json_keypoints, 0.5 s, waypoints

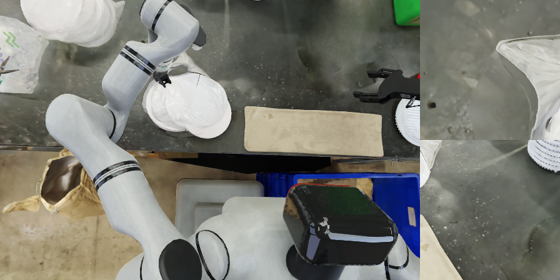R 377 -265 172, 38 40 -83, 81 -58 10, 62. L 409 296 49, 9 16 -98, -77 -62 -17, 2. Camera 140 203 723, 13 -10 -99, 3 -99 10
{"right": {"points": [331.2, -313.5, 271.6, 344.0, -241.7, 167.9, 410.6, -288.9, 175.9]}, "left": {"points": [399.0, 276.9, 166.8, 400.9, 289.4, 47.0, 417.5, 302.8, 50.6]}}

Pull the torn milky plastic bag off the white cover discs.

{"right": {"points": [332.7, -255.0, 263.6, 325.2, -194.0, 152.7, 400.0, -226.7, 159.9]}, "left": {"points": [384.5, 289.8, 168.8, 386.2, 302.7, 49.1, 400.0, 316.8, 52.5]}}
